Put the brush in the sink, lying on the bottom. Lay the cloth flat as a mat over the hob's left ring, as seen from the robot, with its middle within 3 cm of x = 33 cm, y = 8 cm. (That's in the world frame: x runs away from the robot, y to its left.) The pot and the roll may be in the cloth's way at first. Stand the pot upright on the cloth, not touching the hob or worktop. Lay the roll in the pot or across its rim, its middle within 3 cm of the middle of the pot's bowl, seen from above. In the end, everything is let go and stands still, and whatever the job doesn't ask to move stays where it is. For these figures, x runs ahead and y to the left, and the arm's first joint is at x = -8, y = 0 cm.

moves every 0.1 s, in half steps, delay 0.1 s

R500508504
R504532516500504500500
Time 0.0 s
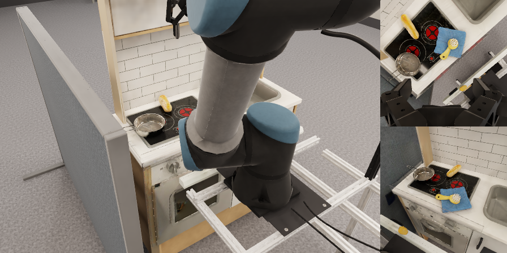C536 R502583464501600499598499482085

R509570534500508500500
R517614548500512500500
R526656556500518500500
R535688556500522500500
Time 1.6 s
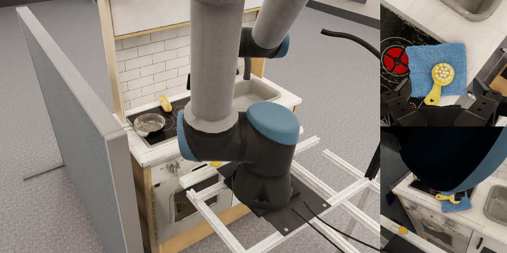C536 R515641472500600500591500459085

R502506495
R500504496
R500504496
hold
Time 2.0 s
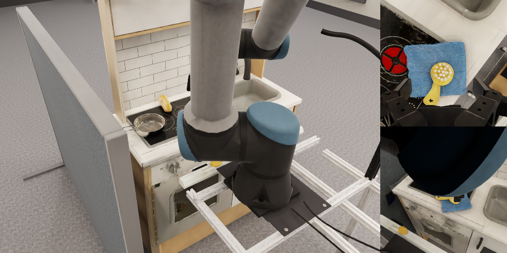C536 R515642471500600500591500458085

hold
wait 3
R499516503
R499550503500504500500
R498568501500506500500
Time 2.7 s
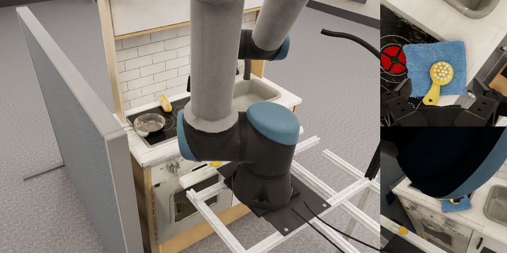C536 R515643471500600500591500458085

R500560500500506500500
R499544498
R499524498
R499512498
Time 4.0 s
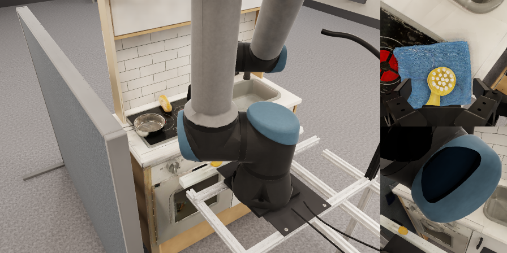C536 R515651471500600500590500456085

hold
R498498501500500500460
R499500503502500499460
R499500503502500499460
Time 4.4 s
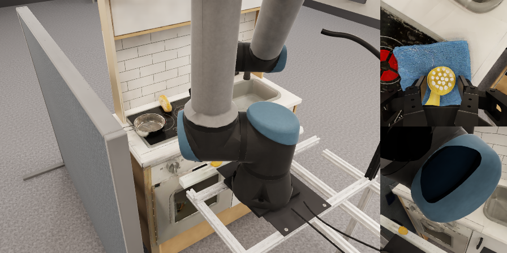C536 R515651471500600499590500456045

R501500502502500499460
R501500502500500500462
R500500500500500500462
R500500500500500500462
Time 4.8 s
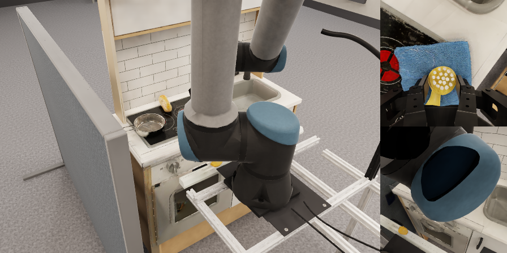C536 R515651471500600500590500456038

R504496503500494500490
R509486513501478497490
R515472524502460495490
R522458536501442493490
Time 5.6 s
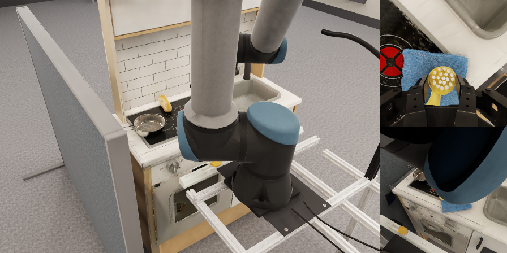C536 R517646475503600501598497482038

R508488510501486497490
R505492504502494499490
R504496503
R501496502
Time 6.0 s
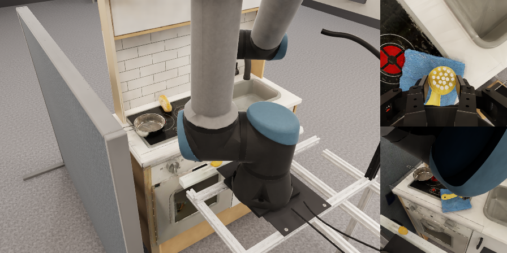C536 R518644477504600501599496490038

hold
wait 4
R501502502498498501490
R503502505500494500490
R505502509499486498490
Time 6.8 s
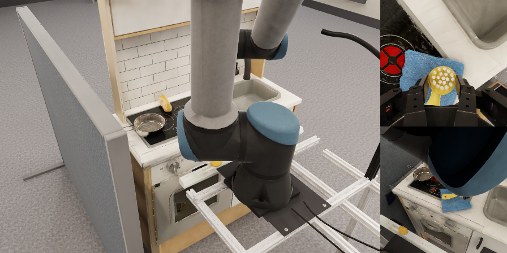C536 R519643477504600502599496490038

R509502516501478497490
R511502524501468497490
R515500531503460496490
R518500538503450496490
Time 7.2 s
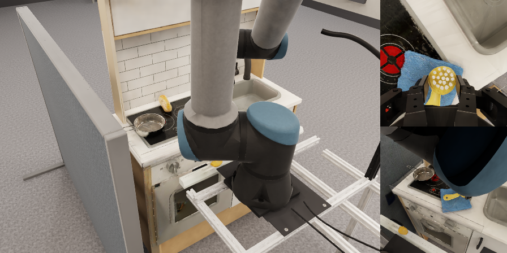C536 R519644479505600502600495499038

R524500544503444496490
R527502549504436495490
R531502552504430495490
R533504555505426493490
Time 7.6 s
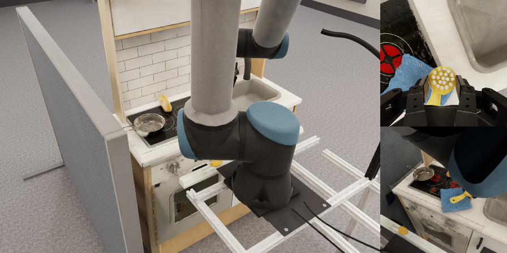C536 R522644483505600505598494521038

R534504557504422491490
R536504558504420491490
R537504559503420489490
R539504558503420489490
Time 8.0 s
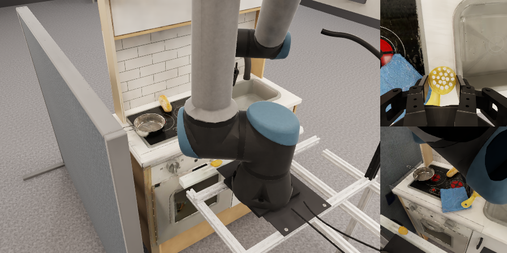C536 R526644490506599509586490550038

R538504557502420487490
R539504554504422486490
R538504552503424485490
R539504550501428486490
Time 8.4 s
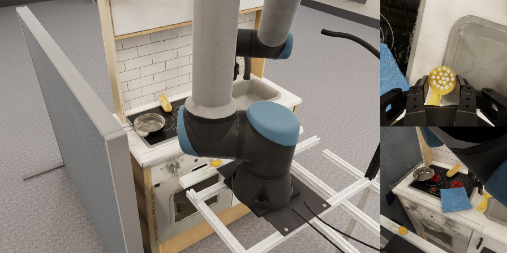C536 R530644497507599512564486576038

R537504546501434486490
R534504541500440488490
R529504536500446488490
R525504529501454490490
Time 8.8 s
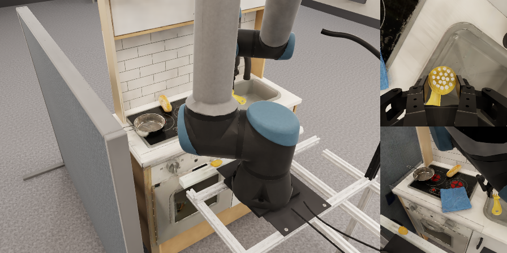C536 R535645502509598515539482590038

R521504525500464491490
R515504519501474493490
R509504513500484496490
R507502508501490497490
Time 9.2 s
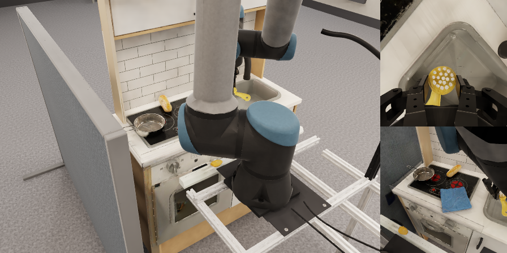C536 R537645505510598517523481595038

R504502503
hold
hold
hold
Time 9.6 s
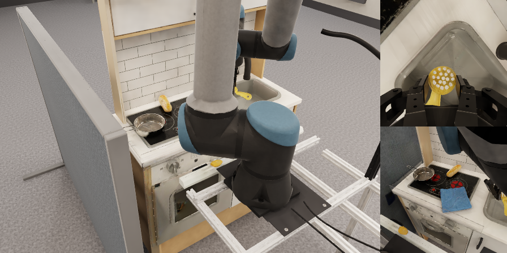C536 R538645506510598518520480596038

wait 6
R499506503500498500490
R500520509499486498490
R502540517499470498490
R505562525500454496490
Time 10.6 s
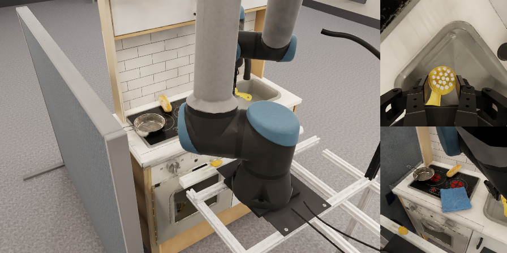C536 R538646506510598518518480596038

R505582529501438493490
R505596529502428492490
R506602527501424490490
R504600520501424490490
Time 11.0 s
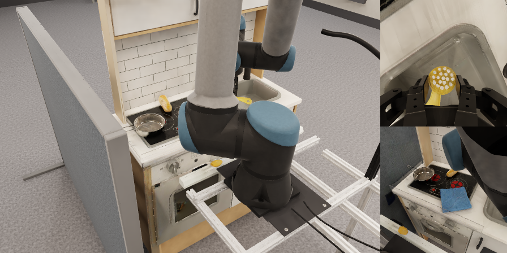C536 R538655509508598520495480598038

R504588516501432490490
R503568510502448492490
R501544506502466495490
R500526504501480497490
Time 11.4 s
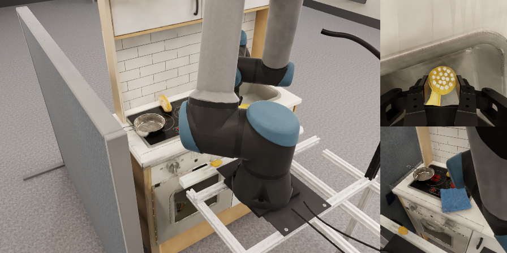C536 R539666511506597523467480592038

R501514502502490499490
R501506502
hold
hold
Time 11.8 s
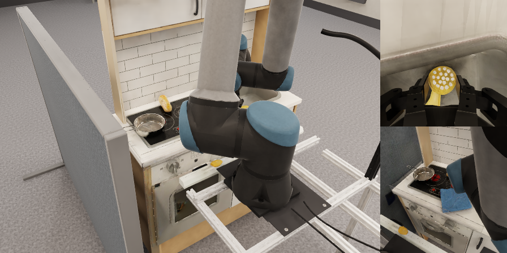C536 R539668512505597523462480590038

hold
hold
hold
R500500500500500500515
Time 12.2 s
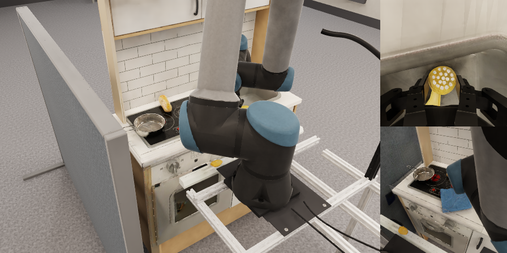C536 R539668512505597524461480590038

R499500498500500500515
R499500498500500500515
R500500500500500500515
R500500500500500500511
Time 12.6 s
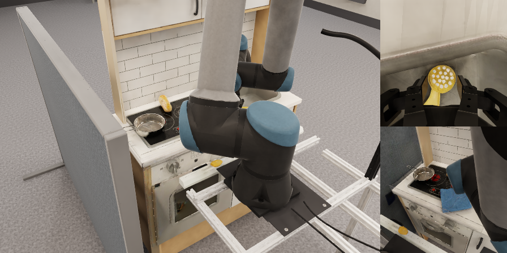C536 R539668512505597524461480590048

hold
hold
hold
R496484497499496498500
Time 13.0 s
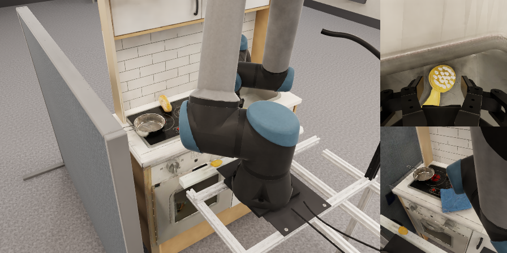C536 R539668512505597524461480590053

R486448487497490499500
R472402470497482499500
R460364451497474499500
R452352437497470499500
R456370437497472499500
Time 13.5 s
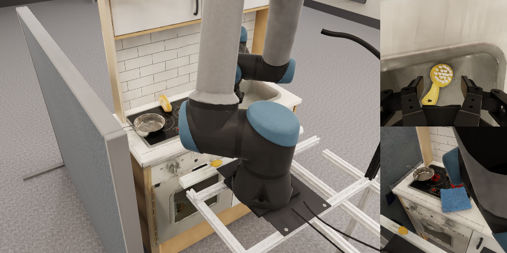C536 R537659509504597523456481588053

R467408452498480501500
R477444467498488501500
R487470480500494500500
R492484490
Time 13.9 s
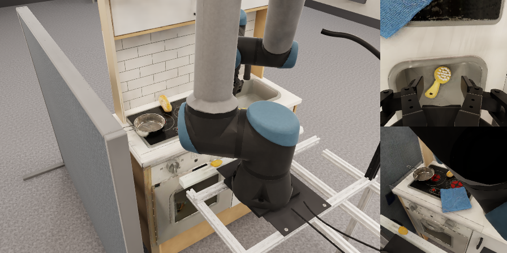C536 R533646503502597522448482583053

R494492494
R496496497
hold
hold
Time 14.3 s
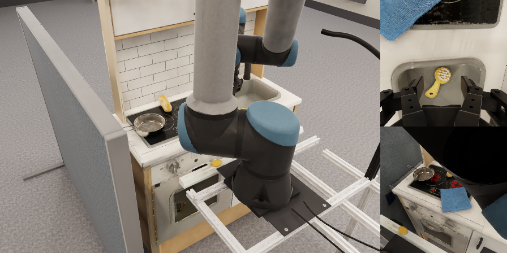C536 R532645502502597523447482583053

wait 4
R495500498498496501500
R476500493497484499500
R447500483495464498500
R413496470492444498500
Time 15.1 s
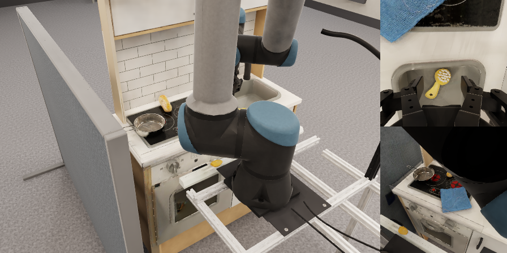C536 R531645501501598522445482582053

R382494455489422497500
R357492439487402498500
R338490420486386499500
R329488405486376499500
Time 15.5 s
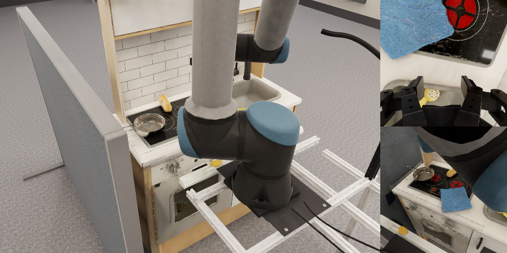C536 R518645496497598517423486563053

R326486388486370499500
R332484378487368501500
R345482371488372502500
R362482373488380502500
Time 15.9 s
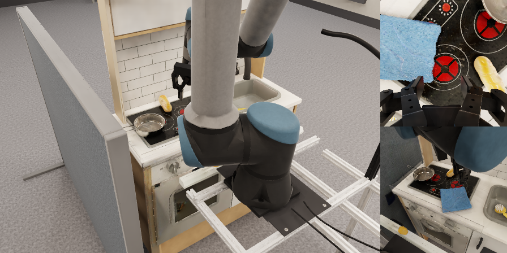C536 R497644484491599507402490516053

R383484382490392503500
R407486398492410502500
R433488423495434503500
R457490451496458502500
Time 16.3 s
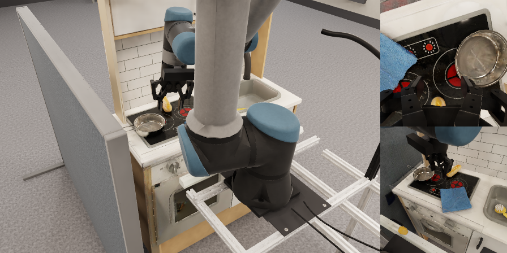C536 R482642469489599497405488471053

R476492472498476501500
R486494487498488501500
R494496497
R496496500
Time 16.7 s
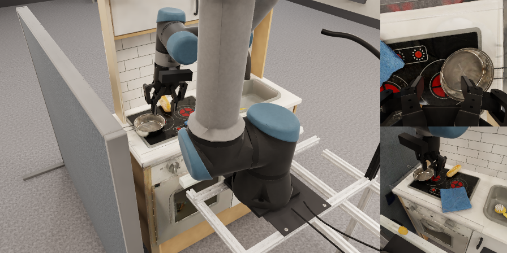C536 R479642464489599494410487459053

R496496502
R499498503
R499498503
hold
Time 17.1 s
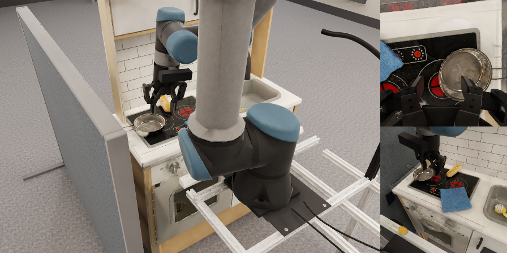C536 R478641464489599494410487458053

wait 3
R500518500
R500552500
R502570499
R501564497
R503548496
R503528496
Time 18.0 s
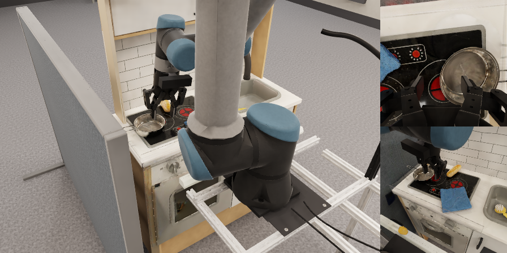C536 R478647465488599495410487458053

R503516496
R503510496
R503508496
R501506497
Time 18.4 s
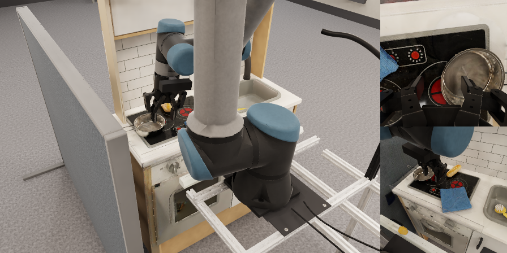C536 R478649464488599495410487458053

R501504497
hold
hold
hold
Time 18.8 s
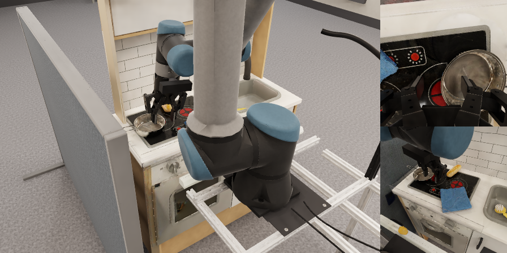C536 R478650464488599494410487458053

hold
R500498500500500500460
R500498500500500500460
R500498500500500500460
R500498500501500502460
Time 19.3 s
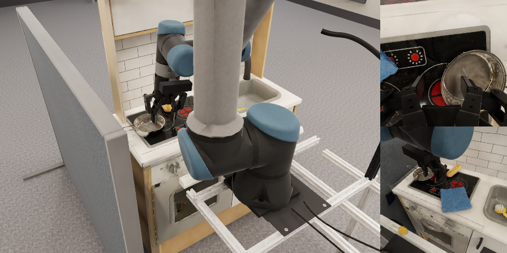C536 R478650464488599494410487458045

R498498501501500502462
R498498501501500502476
R498498501500500500487
R500500500500500500488
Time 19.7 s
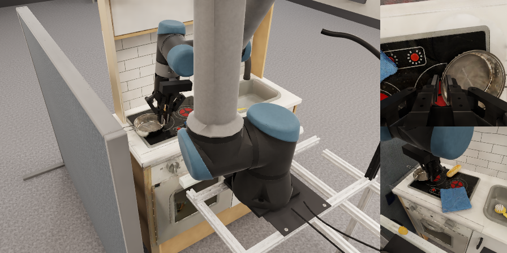C536 R478650464488599494410487458009

R500500500500500500494
R501500502500500500494
R506486494500502500494
R519458476500506500494
R531432458500510500494
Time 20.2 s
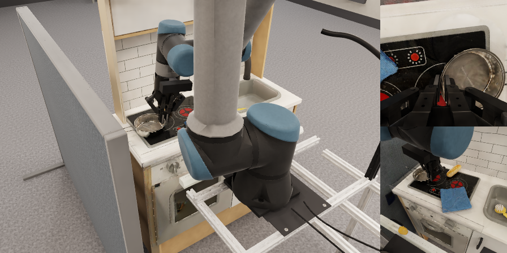C536 R478649464488599494410487458007

R535426451500512500494
R528442460500510500494
R519462472500506500494
R511480483
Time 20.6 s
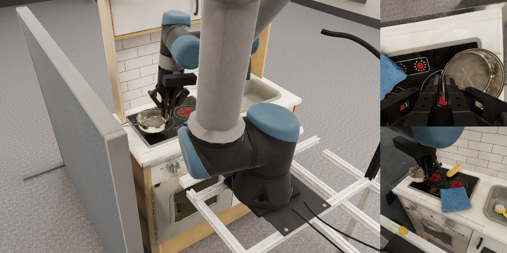C536 R482641459488599495409487462007

R506492490
R503498494
R503500496
hold
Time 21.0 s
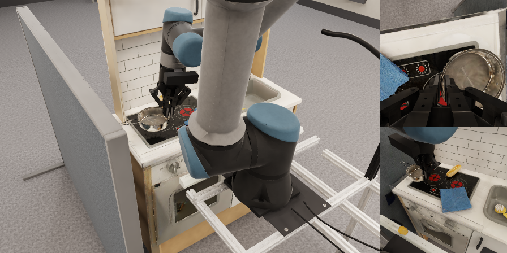C536 R483639458488599495408487462007

hold
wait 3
R515522482500512500494
R543560445500536500494
R554576424500548500494
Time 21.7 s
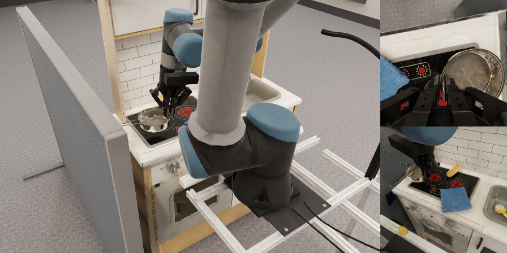C536 R484640457488599495408487464007

R548566433500542500494
R533546452500530500494
R517526472500516500494
R508512486500508500494
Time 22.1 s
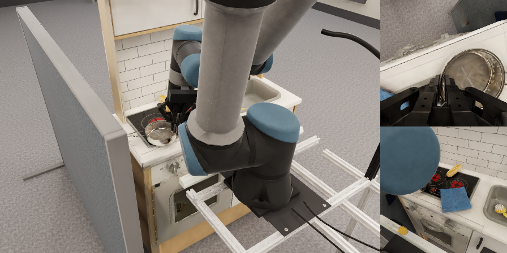C536 R489648449487599497403487480007

R503504496
R502502499
hold
hold
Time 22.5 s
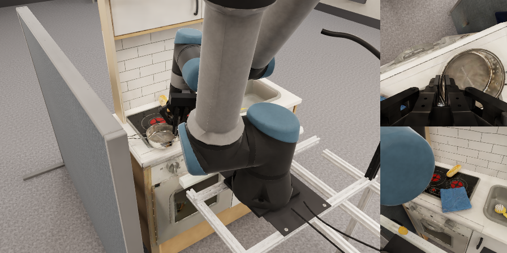C536 R490650448487599497402487482007

hold
hold
R498498501502500499540
R498498501500500500540
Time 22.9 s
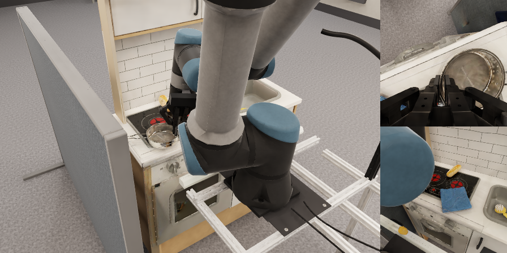C536 R490650448487599497402487483007

R498498501500500500540
R498498501500500500540
R500500500500500500533
R500500500500500500519
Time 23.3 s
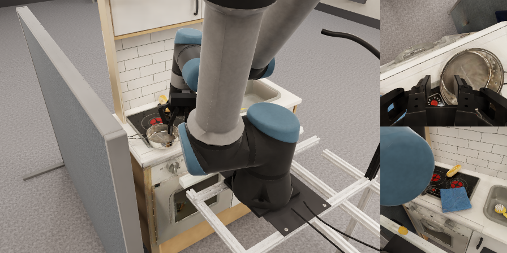C536 R490649448487599498402487483040

R500500500500500500507
R500500500500500500507
hold
hold
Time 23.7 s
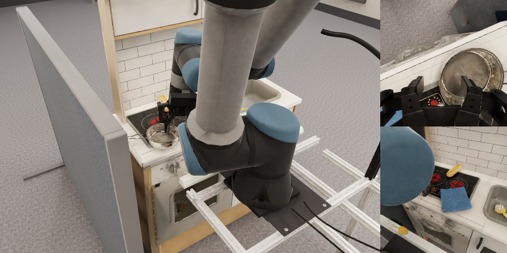C536 R490649448487599498402487483053

R493486529508496502500
R479458582523490504500
R470444608532488505500
R475450596527488503500
R481464570520492503500
R490480540512496500500
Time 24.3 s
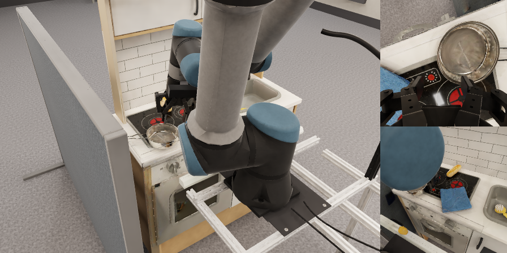C536 R487644458485599507403487477054

R494492519505498502500
R498496508
R500500504
R499500503
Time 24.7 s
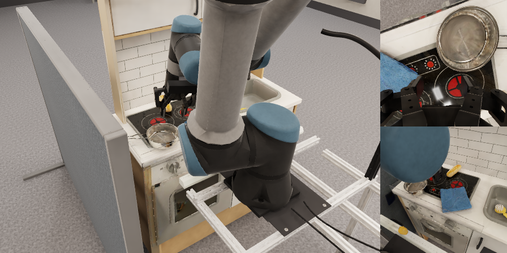C536 R486642461485598510404488476054

hold
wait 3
R496500514504498500500
R488498552512496500500
R473496601523490504500
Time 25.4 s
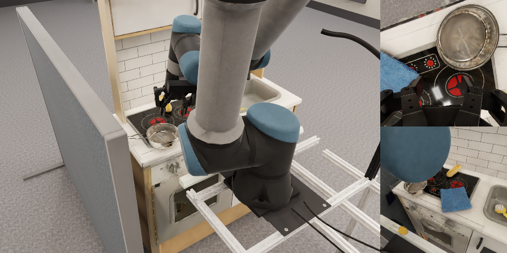C536 R486642462484598511404487475054

R461496649532486505500
R452498679540484506500
R451502680542484506500
R458506648537486505500
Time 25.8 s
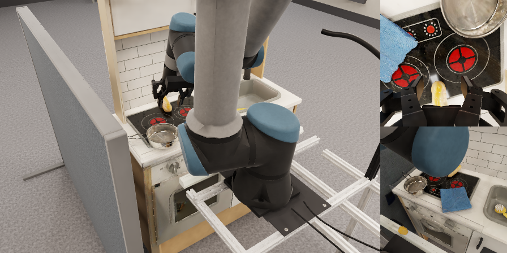C536 R482642478482596521405489470054

R471506600524490503500
R481504561514494501500
R489502529507496501500
R493502513
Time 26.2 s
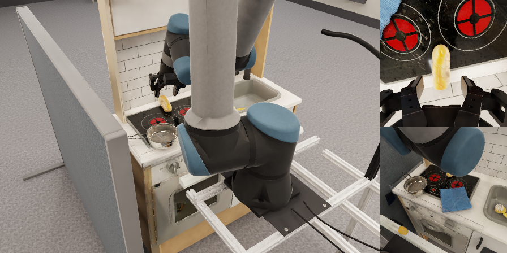C536 R479642493479592532407491464054

R496500505
hold
hold
hold
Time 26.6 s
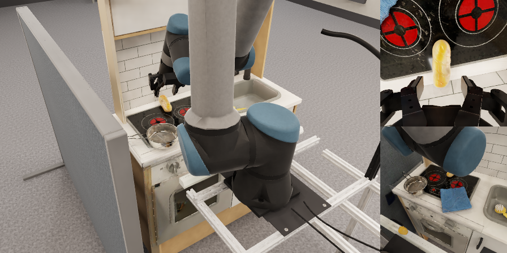C536 R478642494479592533407492463054

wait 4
R500520500
R501554502
R501570502
R500564500
R502546499
R501528497
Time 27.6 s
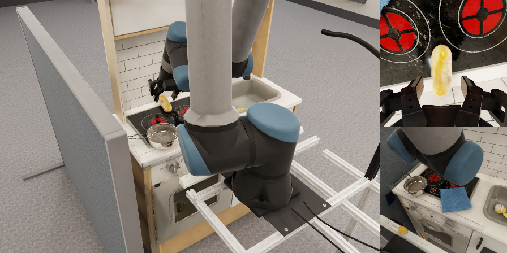C536 R478649494479592533407492463054

R501514497
R501508497
R501506497
R501504497
